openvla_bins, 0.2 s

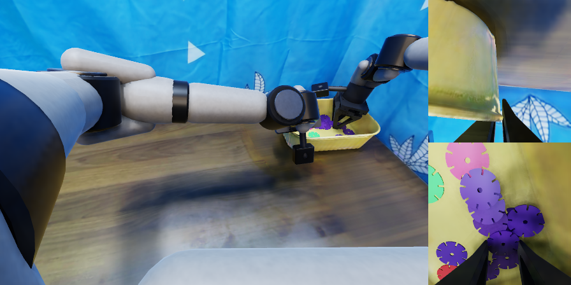R 367 -60 634, -8 68 73, 29 -68 67, 29. L 191 -57 569, 3 4 100, -99 14 3, 6. Base. Camera 429, 0 -70 -72

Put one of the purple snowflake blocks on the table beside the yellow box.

126 125 126 128 127 127 69 128 128 128 128 128 128 0 128 128 128
